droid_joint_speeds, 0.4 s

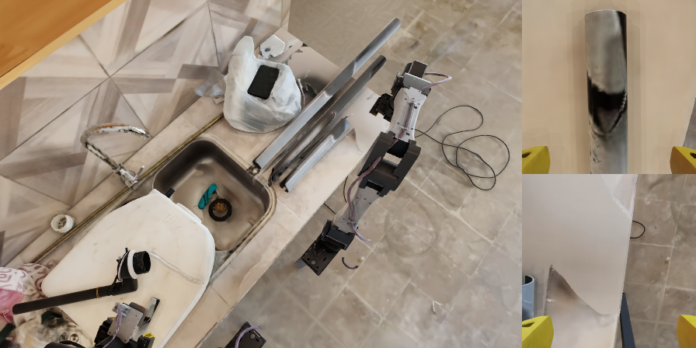R joints -73 114 102 -65 3 9, 119 -649 148, 2 -23 -97, -99 -13 1, 65. L joints 32 90 82 -89 19 104, 236 315 191, 8 -33 -94, -94 -33 4, 63. Camera 69 30 1071, 23 -25 -94, -74 -67 0

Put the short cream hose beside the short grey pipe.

[0.00, 0.00, 0.00, 0.00, 0.00, 0.00, 0.29, 0.00, -0.03, -0.20, 0.18, 0.00, 0.00, 0.35]
